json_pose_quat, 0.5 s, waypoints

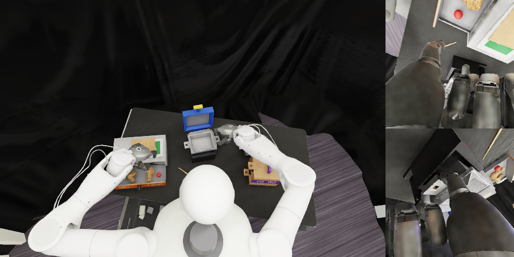R 555 -103 130, -7 33 -94, -98 -22 0, 38, tips -44 -75 204, -42 -125 202, -23 -72 106, -6 -78 95, 15 -80 89. L 373 260 216, -2 -6 -100, 94 -35 0, 54, tips -50 67 200, -48 135 201, -18 76 104, 0 81 93, 21 83 87. Camera 10 32 1243, 48 1 -88, 2 -100 0
{"right": {"position": [0.555, -0.103, 0.130], "rotation": [0.107, -0.768, 0.617, 0.134], "gripper": 0.038, "thumb": [-0.044, -0.075, 0.204], "index": [-0.042, -0.125, 0.202], "middle": [-0.023, -0.072, 0.106], "ring": [-0.006, -0.078, 0.095], "little": [0.015, -0.080, 0.089]}, "left": {"position": [0.373, 0.260, 0.216], "rotation": [0.018, 0.821, 0.570, -0.024], "gripper": 0.054, "thumb": [-0.050, 0.067, 0.200], "index": [-0.048, 0.135, 0.201], "middle": [-0.018, 0.076, 0.104], "ring": [0.000, 0.081, 0.093], "little": [0.021, 0.083, 0.087]}}

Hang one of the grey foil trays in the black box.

{"right": {"position": [0.554, -0.103, 0.130], "gripper": 0.000}, "left": {"position": [0.361, 0.344, 0.191], "rotation": [0.074, 0.615, 0.780, -0.086], "gripper": 0.057, "index": [-0.048, 0.134, 0.201]}}
